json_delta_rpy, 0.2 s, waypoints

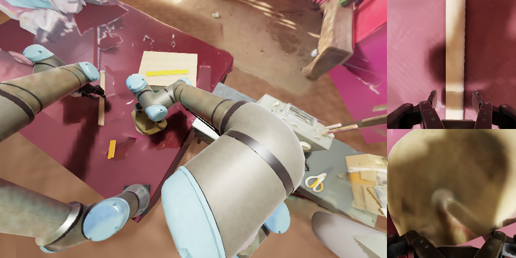R 485 206 13, 0 0 -100, 94 33 0, 87. L 614 608 34, 0 1 -100, -18 98 1, 62. Camera 180 -2 680, 30 -3 -95, -3 -100 2

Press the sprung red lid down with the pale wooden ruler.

{"right": {"position": {"x": 0.4, "y": 18.8, "z": 0.0}, "rotation": {"roll": 0.1, "pitch": 0.0, "yaw": 0.1}, "grip": 0.99}, "left": {"position": {"x": 0.1, "y": -0.1, "z": 0.1}, "rotation": {"roll": 0.0, "pitch": 0.1, "yaw": -0.1}}}
